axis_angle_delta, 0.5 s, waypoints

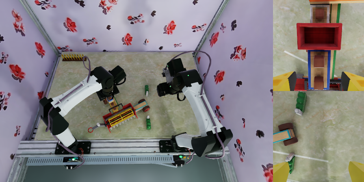R 256 -238 229, 30 7 -95, 22 -98 0, 75. L 262 95 177, 21 13 -97, 48 -88 -1, 57. Camera -121 -44 912, 48 -3 -88, -2 -100 2

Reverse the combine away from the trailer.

right position: 0.0 0.0 0.0; gripper: 7.5
left position: 0.9 0.4 -4.1; rotation: -0.04 -0.90 -0.43 1.2; gripper: 5.7
